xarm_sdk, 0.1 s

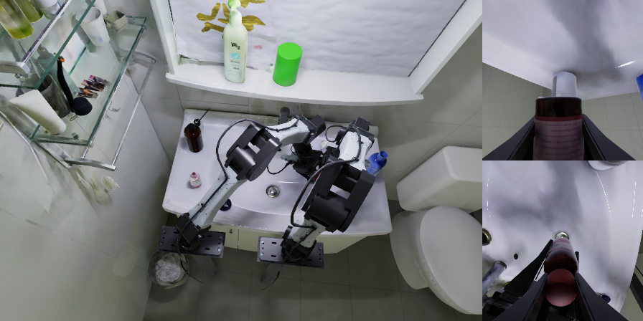R 263 -262 201, 11 8 -99, -98 15 -9, 25. L 273 -244 133, -40 -49 -78, 81 -59 -4, 38. Camera -174 -3 1031, 48 3 -88, 10 -100 2
right.set_servo_cartesian([262.9, -261.6, 201.4, -174.7, 5.4, -98.2])
right.set_gripper_position(216)
left.set_servo_cartesian([272.8, -244.2, 132.7, -176.8, 38.7, 55.9])
left.set_gripper_position(333)

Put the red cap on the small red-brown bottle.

right.set_servo_cartesian([261.7, -265.9, 199.6, -181.8, 4.4, -124.6])
right.set_gripper_position(182)
left.set_servo_cartesian([274.9, -244.9, 131.8, -176.8, 38.7, 56.8])
left.set_gripper_position(156)
